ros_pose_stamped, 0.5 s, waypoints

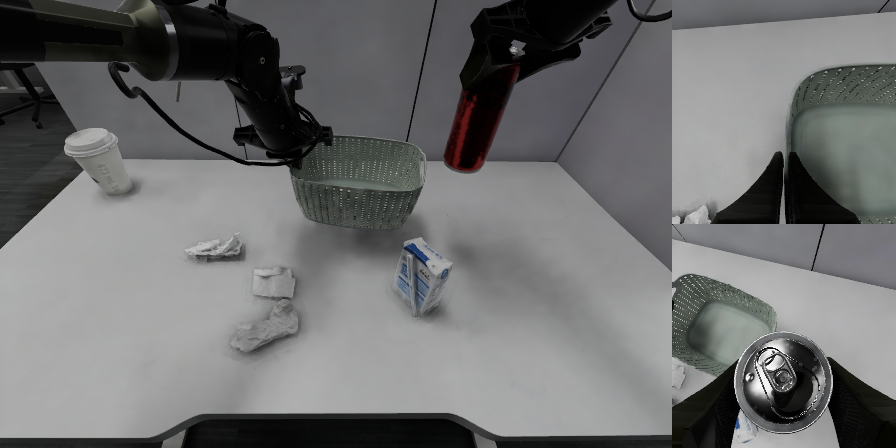R 397 -193 309, 56 19 -81, 28 -96 -3, 56. L 456 57 151, 46 -16 -87, -15 -98 9, 3. Camera 16 -6 426, 72 -1 -69, 0 -100 1
right_pose: {position: {x: 0.3968, y: -0.1933, z: 0.3087}, orientation: {x: -0.942, y: -0.133, z: -0.303, w: 0.056}}
right_gripper: {position: 0.0559}
left_pose: {position: {x: 0.4565, y: 0.0567, z: 0.1508}, orientation: {x: 0.966, y: -0.063, z: 0.242, w: 0.065}}
left_gripper: {position: 0.0031}

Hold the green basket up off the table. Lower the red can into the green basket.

right_pose: {position: {x: 0.4299, y: -0.1085, z: 0.3050}, orientation: {x: -0.917, y: -0.257, z: -0.292, w: 0.094}}
right_gripper: {position: 0.0520}
left_pose: {position: {x: 0.4565, y: 0.0567, z: 0.1507}, orientation: {x: 0.966, y: -0.063, z: 0.242, w: 0.065}}
left_gripper: {position: 0.0000}
